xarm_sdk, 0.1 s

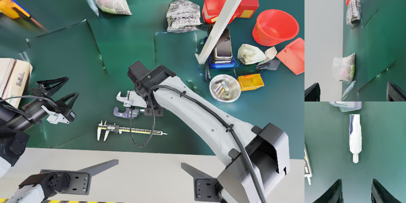R 298 -41 82, 1 2 -100, 100 -5 1, 32. L 326 249 198, 78 -57 -26, -32 -2 -95, 72. Camera 147 -50 624, 31 3 -95, 4 -100 -2
right.set_servo_cartesian([297.7, -40.8, 82.5, 179.2, -1.3, 87.1])
right.set_gripper_position(280)
left.set_servo_cartesian([325.9, 248.9, 198.1, -105.1, -11.3, -123.2])
left.set_gripper_position(621)

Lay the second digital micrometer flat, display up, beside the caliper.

right.set_servo_cartesian([300.9, -86.4, 111.6, 175.5, -4.4, 82.0])
right.set_gripper_position(292)
left.set_servo_cartesian([325.9, 248.9, 198.1, -105.1, -11.4, -123.2])
left.set_gripper_position(627)
